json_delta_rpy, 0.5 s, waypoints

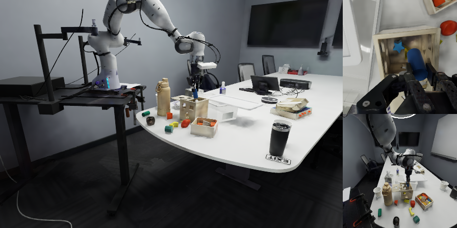R 615 -121 208, -1 1 -100, -71 -71 0, 29. Camera 612 -1441 490, -11 94 -32, 99 11 0

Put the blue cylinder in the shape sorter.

{"arm": {"position": {"x": 8.4, "y": -2.4, "z": -39.5}, "rotation": {"roll": -0.3, "pitch": -0.8, "yaw": 3.9}, "grip": 0.00}}
